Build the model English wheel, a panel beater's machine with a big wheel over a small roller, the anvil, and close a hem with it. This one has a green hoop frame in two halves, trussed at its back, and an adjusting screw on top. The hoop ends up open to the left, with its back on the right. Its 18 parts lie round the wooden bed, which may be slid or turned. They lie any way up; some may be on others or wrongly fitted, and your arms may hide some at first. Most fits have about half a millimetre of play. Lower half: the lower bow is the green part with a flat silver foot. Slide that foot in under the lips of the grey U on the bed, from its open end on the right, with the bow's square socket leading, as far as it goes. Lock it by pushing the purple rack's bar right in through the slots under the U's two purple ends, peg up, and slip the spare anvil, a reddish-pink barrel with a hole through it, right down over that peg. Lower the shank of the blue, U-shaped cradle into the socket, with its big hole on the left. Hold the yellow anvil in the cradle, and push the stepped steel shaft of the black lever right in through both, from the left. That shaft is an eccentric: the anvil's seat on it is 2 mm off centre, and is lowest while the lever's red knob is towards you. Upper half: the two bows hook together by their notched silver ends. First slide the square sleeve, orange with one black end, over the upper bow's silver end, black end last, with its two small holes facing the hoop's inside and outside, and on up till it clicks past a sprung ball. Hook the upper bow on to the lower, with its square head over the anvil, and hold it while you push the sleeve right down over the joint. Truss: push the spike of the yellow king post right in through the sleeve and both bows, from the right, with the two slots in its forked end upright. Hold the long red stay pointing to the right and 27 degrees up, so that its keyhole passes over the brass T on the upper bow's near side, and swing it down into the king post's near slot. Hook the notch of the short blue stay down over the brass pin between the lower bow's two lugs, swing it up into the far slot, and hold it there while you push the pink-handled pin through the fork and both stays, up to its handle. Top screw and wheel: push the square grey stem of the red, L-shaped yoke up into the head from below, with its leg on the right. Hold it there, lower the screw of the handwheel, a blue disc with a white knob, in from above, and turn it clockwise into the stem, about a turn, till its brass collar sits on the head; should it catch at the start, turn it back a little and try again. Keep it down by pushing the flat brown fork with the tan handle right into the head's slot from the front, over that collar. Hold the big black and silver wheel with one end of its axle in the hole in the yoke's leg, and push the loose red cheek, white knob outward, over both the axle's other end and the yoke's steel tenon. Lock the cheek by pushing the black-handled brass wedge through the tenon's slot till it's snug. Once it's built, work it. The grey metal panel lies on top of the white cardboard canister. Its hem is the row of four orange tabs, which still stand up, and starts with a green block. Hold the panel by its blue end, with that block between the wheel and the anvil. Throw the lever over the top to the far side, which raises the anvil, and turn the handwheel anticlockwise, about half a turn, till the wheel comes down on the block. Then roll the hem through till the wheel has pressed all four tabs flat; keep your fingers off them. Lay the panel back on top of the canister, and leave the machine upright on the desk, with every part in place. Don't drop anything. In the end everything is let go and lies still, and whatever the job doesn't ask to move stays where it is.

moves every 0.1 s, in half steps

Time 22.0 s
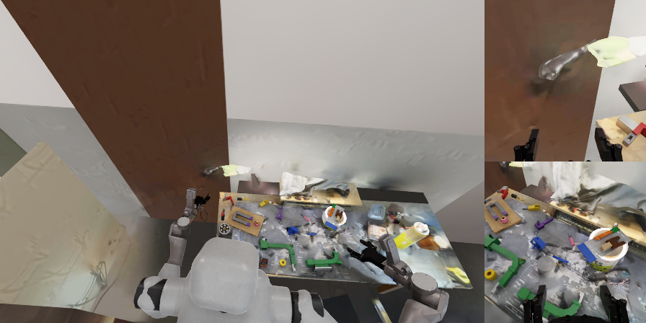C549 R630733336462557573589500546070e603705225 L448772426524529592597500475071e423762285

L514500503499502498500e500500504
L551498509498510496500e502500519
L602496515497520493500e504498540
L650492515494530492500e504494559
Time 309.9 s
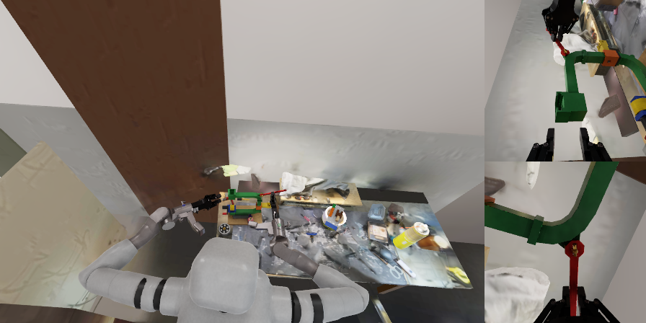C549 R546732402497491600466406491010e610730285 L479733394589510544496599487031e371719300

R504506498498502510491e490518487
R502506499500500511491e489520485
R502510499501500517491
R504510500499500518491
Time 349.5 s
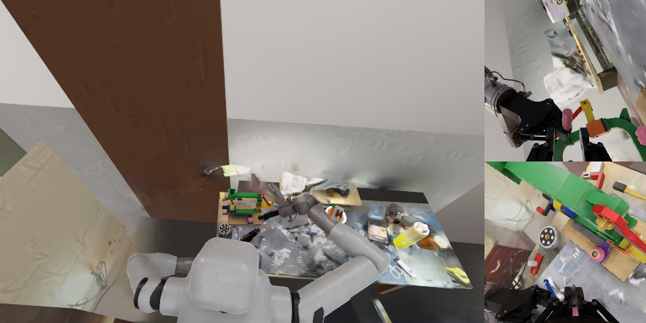C549 R528758378433574510565551555005e615689306 L527760364578496563475590536031e397743317

hold
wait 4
L510500509
L520500517
L526498521
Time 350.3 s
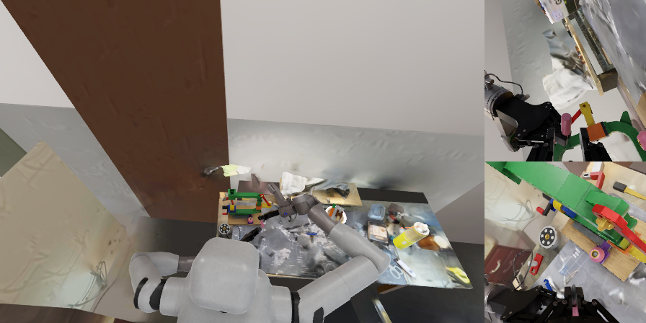C549 R528758378433574510565552555005e615689306 L529761366578497563475590536031e399743318

L522498521
L515498515
L512498512
L514498512
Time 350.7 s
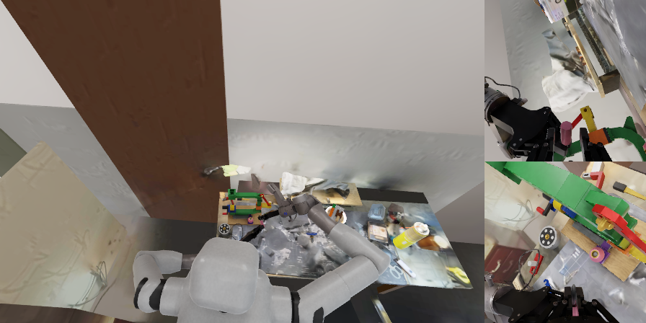C549 R528758378433574510565552555005e615689306 L533761369578497563475590536031e403744319

L514496512
L512496512
L508498509
L505498507502498499492
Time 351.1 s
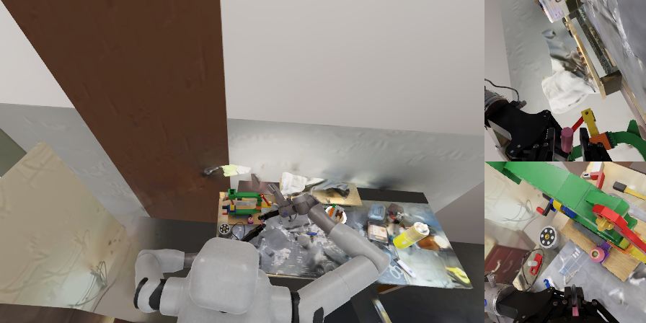C549 R528758378433574510565552555005e615689306 L535760371578496563475590536030e405745321

L504498505500498500492
L502500504500500500485
L502498504500500500489
L502498504500500500484
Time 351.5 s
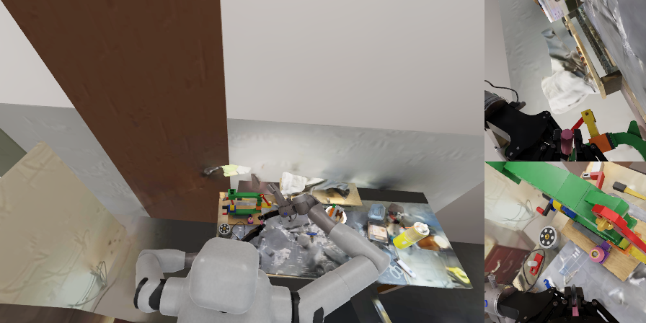C549 R528758378433574510565551555005e615689306 L535760371577496563474590536015e405745321

L501498502500500500489
L501498502500500500491
L501498502500500500492
L499498503500500500492
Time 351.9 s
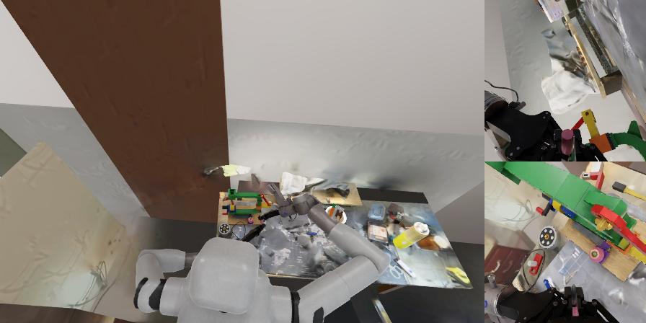C549 R528758378434574510565551555005e615689306 L535760371577497563474590536014e406745321

hold
hold
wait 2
R500500500498502501514
R500500500498502501505
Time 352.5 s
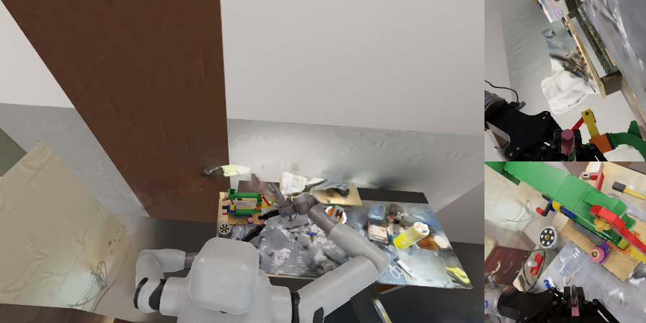C549 R528758378433574510566552555010e615689306 L535760371578497563474590536014e406745321

R502500499500500500507
R504498500
R504498500
hold
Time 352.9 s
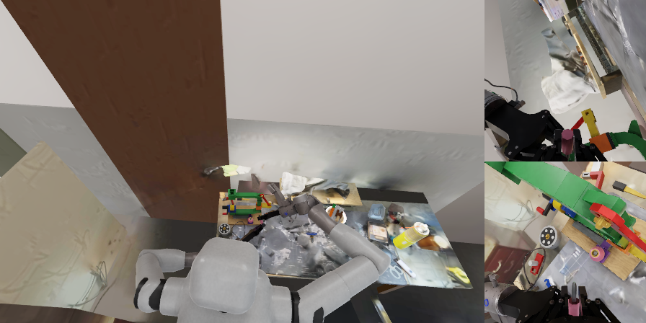C549 R529758378433574510565552555013e615689306 L535760371577497563474590536014e405745321

R507492501
R513486501
R518480501
R518478501
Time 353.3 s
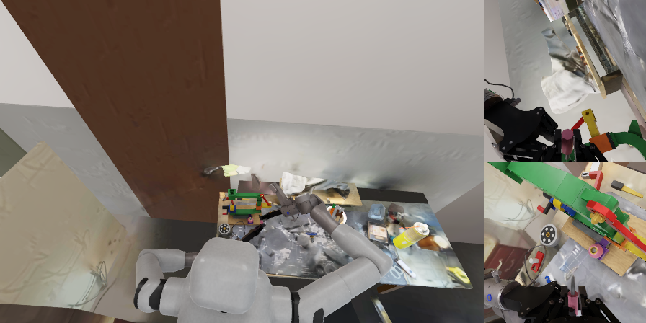C549 R531755377433574509565552555013e616688304 L535760371577497563474590536014e405745321

R518478501e504482490
R518480501e504480490
R512488502
R505494502
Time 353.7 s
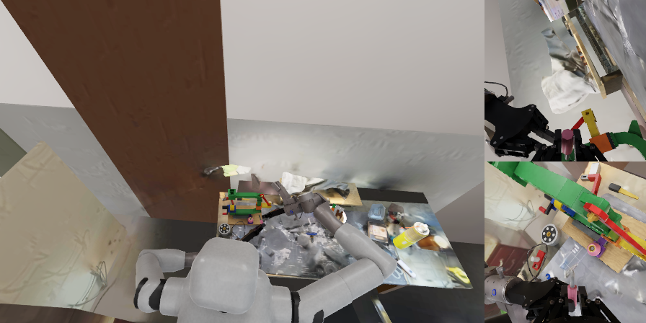C549 R534752377433574510565552555013e617686303 L535760371577497563474590536014e405745321

hold
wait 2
L497504497500502500490e496496500
L485512496501510502490e478484505
L465522493500518504490e456466508
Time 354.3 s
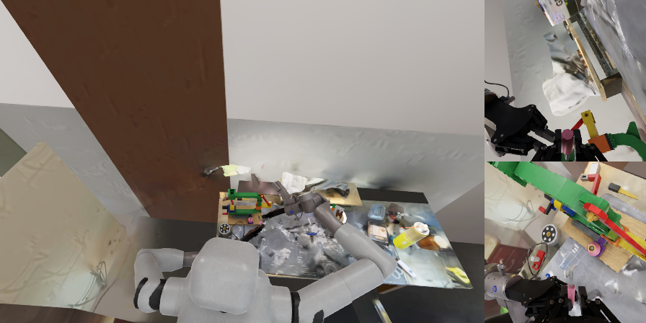C549 R534752377433574510566552555013e617686303 L533761370581497559476590537014e402742321

L440524497498522505490e437448510
L419520498495524504490e426434505
L397506503493522499490e420422497
L380488510489518494490e418416487
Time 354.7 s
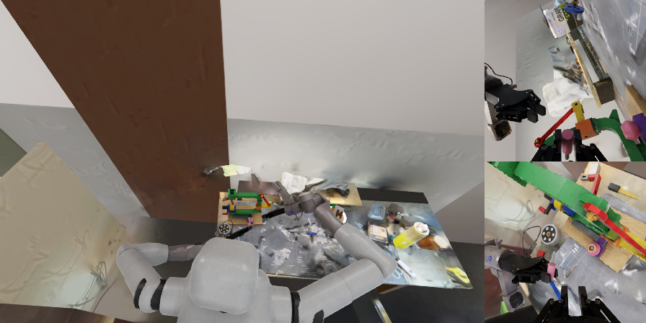C549 R534752377433574510566552555013e617686303 L516764369590499544484592536014e388729321

L370466516486512487490e423412476
L366444522487506479490e431416466
L371432524488500477490e442424462
L385430525489496479490e455436461
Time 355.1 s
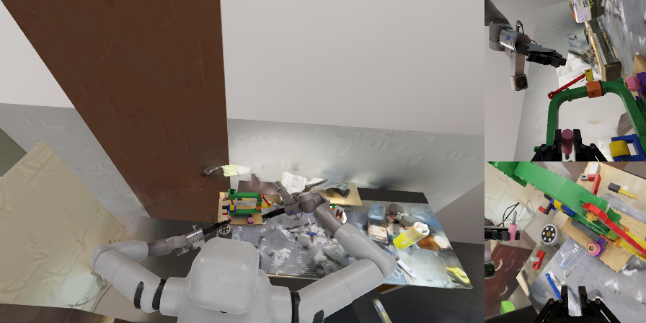C549 R534752377433574510566552555013e617686303 L490751373590488542501597526014e375714315

L410440519492496482490e468452466
L445462513496496486490e482474479
L478486505e494490492
L496498502
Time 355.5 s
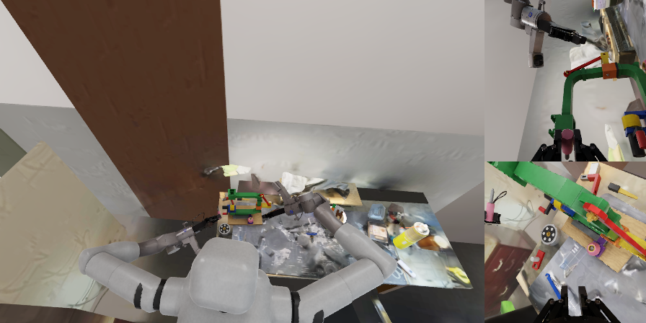C549 R534752377433574510566552555013e617686303 L480745375588482544508597523014e371708311

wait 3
R500502500e500500500
R501504502503498497500e499500503
R500508504507496495500e498500505
R497510508510494493500e496500506
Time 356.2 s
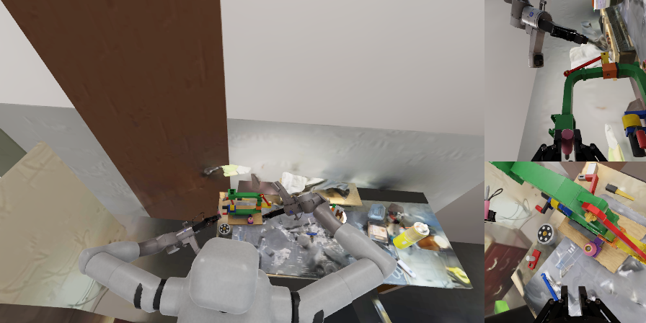C549 R534753378435576511566548558013e617686303 L480745375588482544508597523014e371708311

R497514508512490493500e497500508
R496518510515488489500e496500510
R494520511517486488500e494502511
R492522512519484488500e494502511
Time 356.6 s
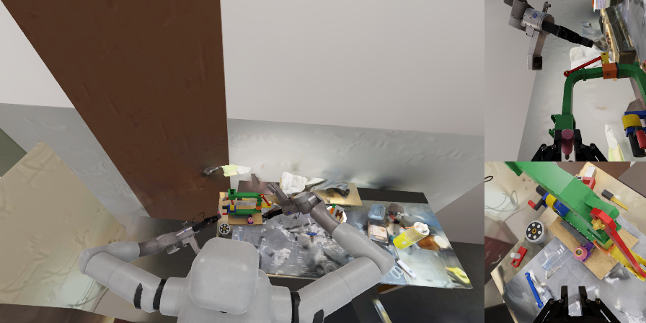C549 R534757381441579516564534569013e616686305 L480745375588482544508597523014e371708311

R490522513522482486500e495500513
R488520512524478485500e493500514
R485520511526474485500e491502515
R481518510526470485500e492502517
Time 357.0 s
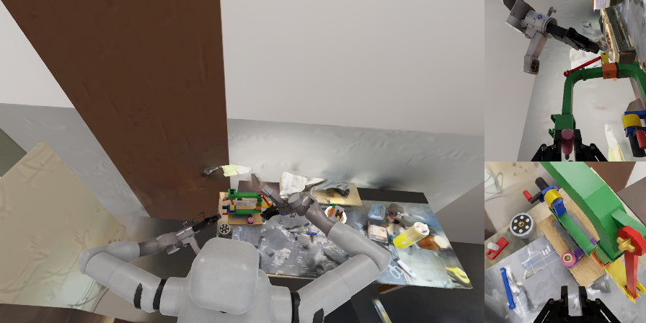C549 R533761385447582522554512583013e614686307 L480745375588482544508597523014e371708311

R475520507528468484500e490502517
R472518505530466485500e490502517
R468516501528462484500e490502517
R464516498528458484500e489504520
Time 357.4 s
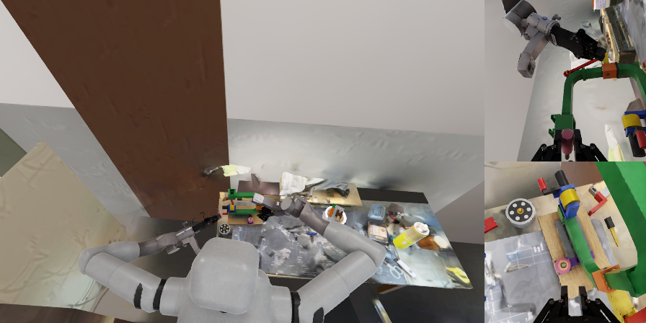C549 R528764387451583528530486594013e612686311 L480745375588482544508597523014e371708311

R458514494530456485500e489504520
R458516488530454483500e488504518
R455516482529450481500e486504519
R453516477527448482500e486504519
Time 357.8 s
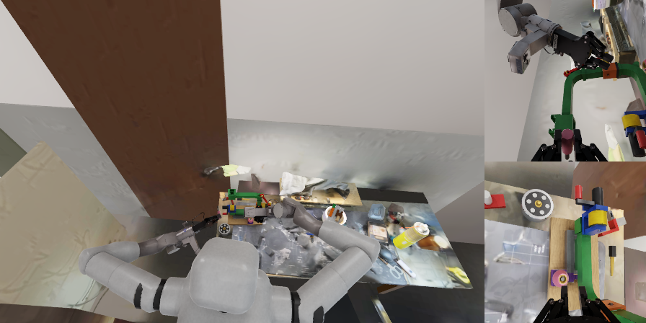C549 R520766386452582531493461592013e610687315 L480745375588482544508597523014e371708311

R454518469527448482500e486504519
R457520466527448482500e486504519
R458522462525446483500e486504519
R461522460524446481500e484506520
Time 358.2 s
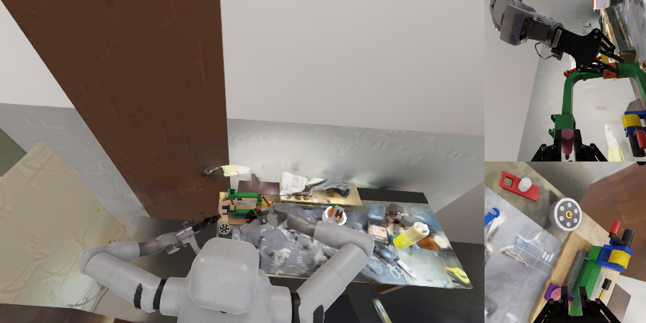C549 R511769380452582530454447571013e607688318 L480745375588482544508597523014e371708311

R465524458524446479500e484506520
R469526457522446480500e484506518
R473526457522446480500e486506517
R478526459521448478500e486506517
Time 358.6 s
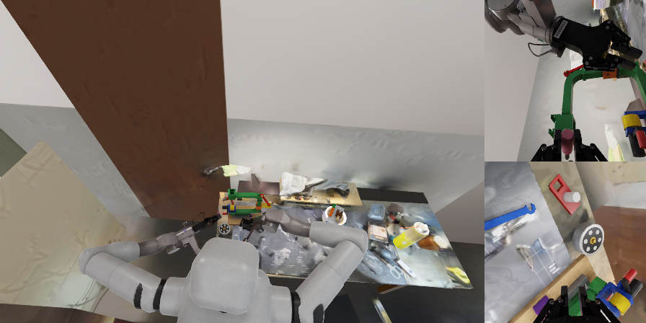C549 R506774372454585527423447536013e604689322 L480745375588482544508597523014e371708311

R483526460521450478500e485506515
R485524465522454480500e487506514
R490524467520456481500e487506514
R492522471520458481500e486504513
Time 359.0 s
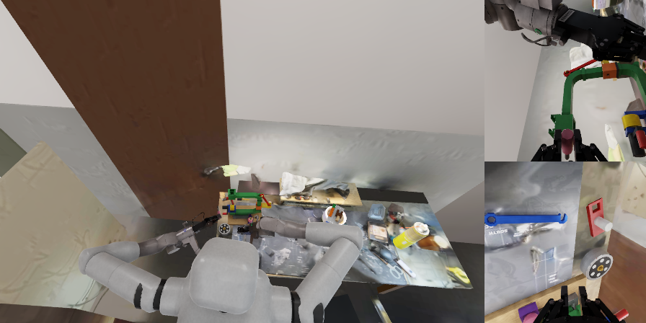C549 R504778366458587527410457499013e602689324 L480745375588482544508597523014e371708311

R494520476520460481500e486506513
R495516478518464481500e488506512
R497514482516468482500e488506512
R496514486515470485500e489506509
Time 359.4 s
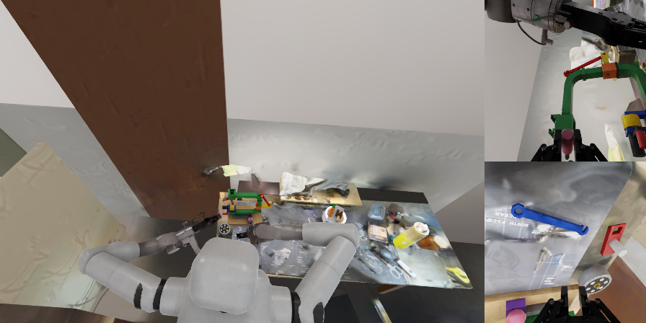C549 R503781363463588529409472470013e600690327 L480745375588482544508597523014e371708311

R498512490513474486500e491504508
R500510489511478489500e492504508
R497506493509482492500e493504505
R499506494508486492500e493504505
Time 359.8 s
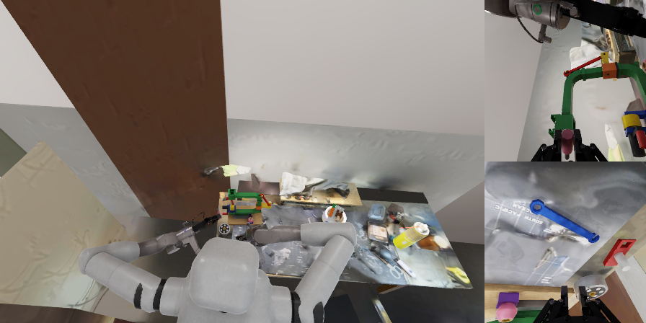C549 R503783363465588532413482454013e598691328 L480745375588482544508597523014e371708311

R498504494506490493500e493502505
R498504496503494497500e495502504
R498502496e498502501
R501502497
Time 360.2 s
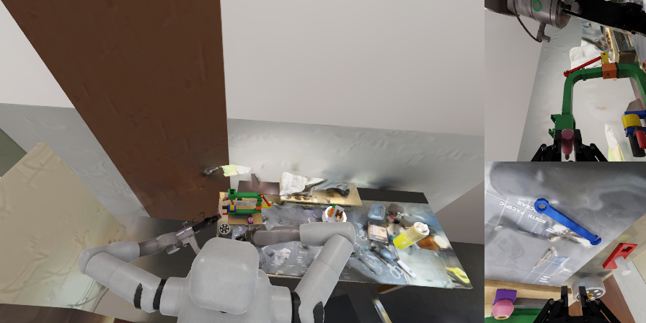C549 R503783362466588533414485451013e598691328 L480745375588482544508597523014e371708311

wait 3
R495502498500496500500e497500503
R484498494503484501500e493498505
R473496488506466499500e492494508
R468496481507454497500e487492510
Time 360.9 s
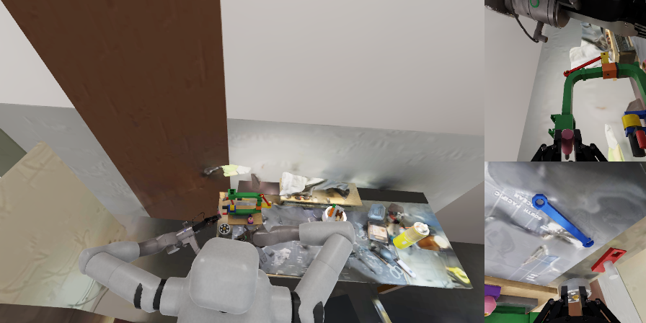C549 R499782359460587528425487435013e597690329 L480745375588482544508597523014e371708311

R473502472508446492500e485488511
R489508463506442489500e485486511
R508514462504444483500e485484511
R525518467501448478500e483484512
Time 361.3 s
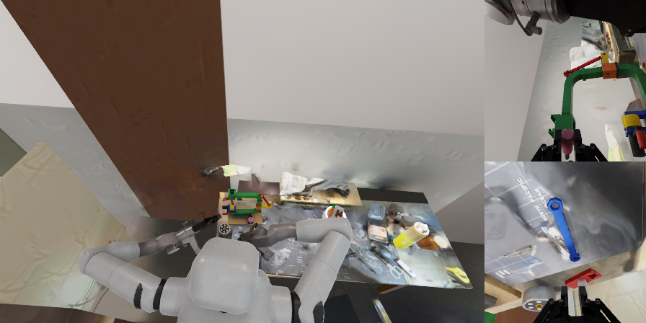C549 R498785351460591513457495410013e594688331 L480745375588482544508597523014e371708311

R537520474500456474500e483486512
R543516484500466474500e486488508
R537512491500476478500e490490507
R525506498501486487500e493494505
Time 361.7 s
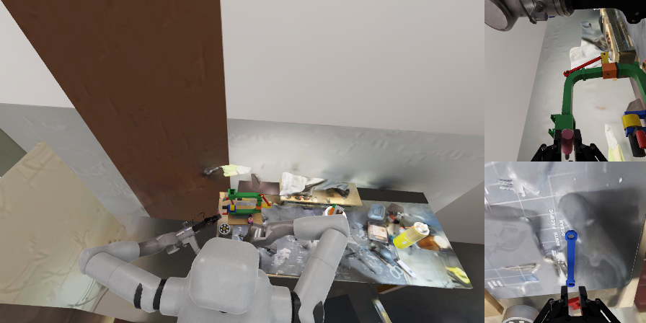C549 R506788347473596505479499402013e591686333 L480745375588482544508597523014e371708311

R510502502502496495500e498496501
hold
hold
hold
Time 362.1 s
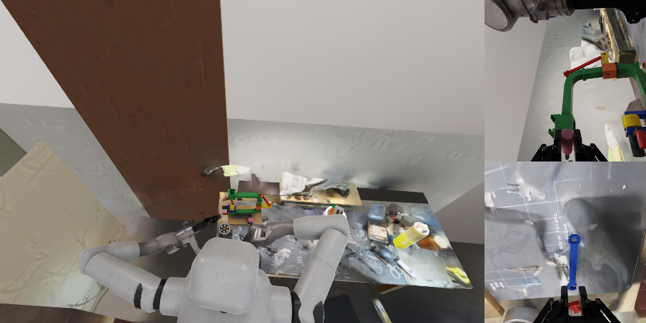C549 R507788348475597506480500402013e591685333 L480745375588482544508597523014e371708311

hold
R499500498500498500512
R499500498500498500512
R500500500500500500508
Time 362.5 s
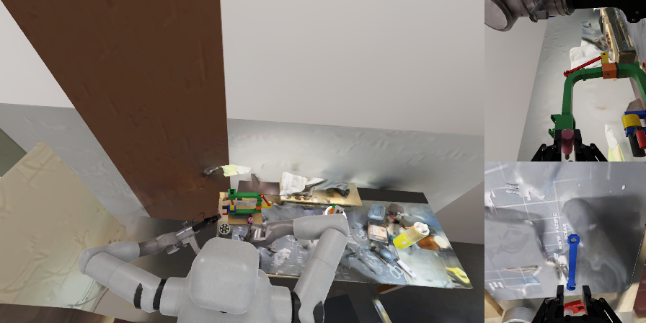C549 R507788348475597505480500402024e591685333 L480745375588482544508597523014e371708311

hold
hold
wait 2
R498510501
R496520500
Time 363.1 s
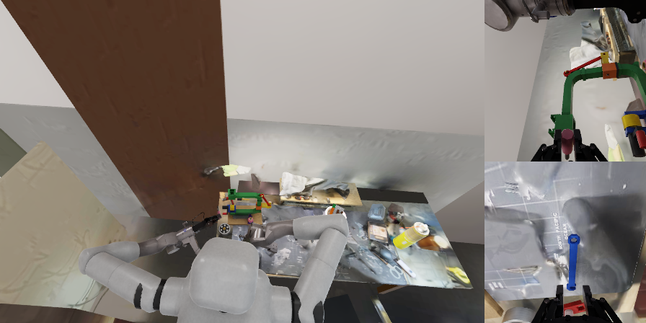C549 R506789348475597506480500402025e591686333 L480745375588482544508597523014e371708311

R494526501
R494526501
R496522502
R496520502e488500507
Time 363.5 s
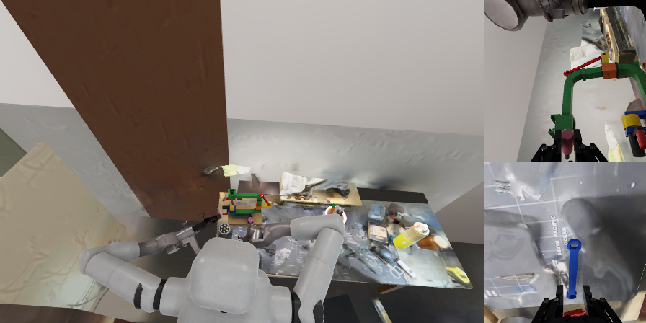C549 R505794348475597505480500402025e589688335 L480745375588482544508597523014e371708311

R498516501e488498507
R501510502
R499504503
hold
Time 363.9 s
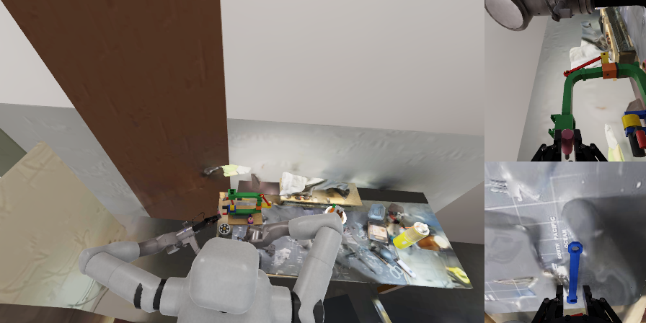C549 R505795348475597505480500402025e587688336 L480745375588482544508597523014e371708311

R500502500498500501493
R500504500498500501493
R501504502500500500487
R501506502500500500490
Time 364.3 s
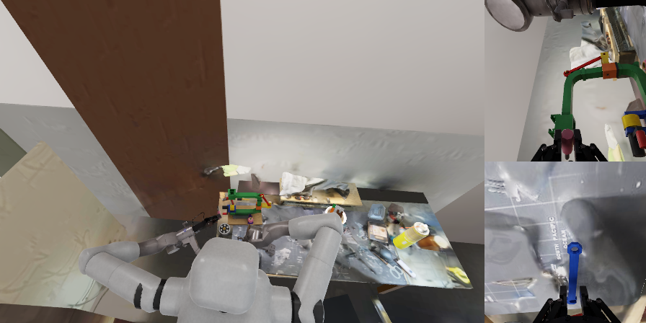C549 R505796348474597505480499402014e587688336 L480745375588482544508597523014e371708311

R499504503502500499484
R500502500500500500488
R499502498500500500491
R500502500500500500491
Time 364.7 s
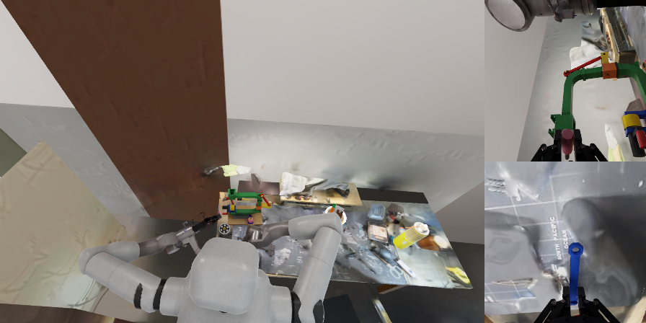C549 R504796348475597505480500402009e587688336 L480745375588482544508597523014e371708311

R500502500500500500491
R502498499
R502494499
R500476500
R498460501
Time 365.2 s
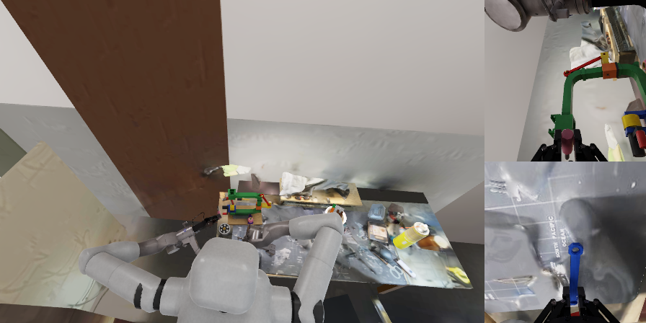C549 R505793347475597505480499402009e588687335 L480745375588482544508597523014e371708311

R497454503
R500454504
R500454504
R497454503e499456494
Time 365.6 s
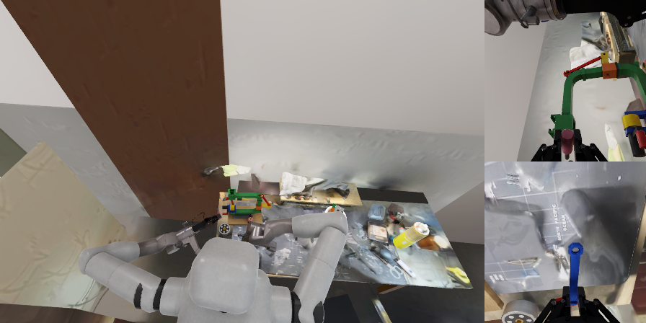C549 R505784347475597504480499402009e589682334 L480745375588482544508597523014e371708311

R497454503e497452493
R502454504
R502472504
R499488503
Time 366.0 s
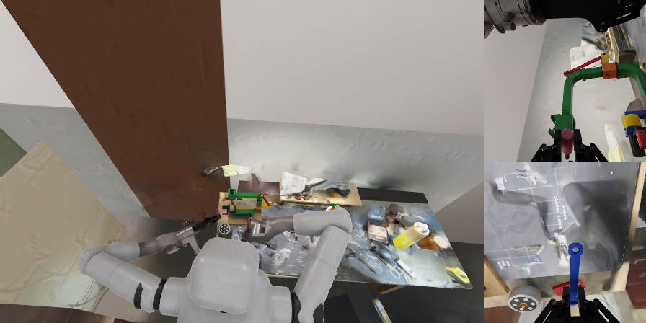C549 R505778348475597505480500402009e589676332 L480745375588482544508597523014e371708311

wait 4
R499500498e500500500
R498500494496504502491e502504499
R493502488491506504491e504508498
R490502482488510507491e508514499
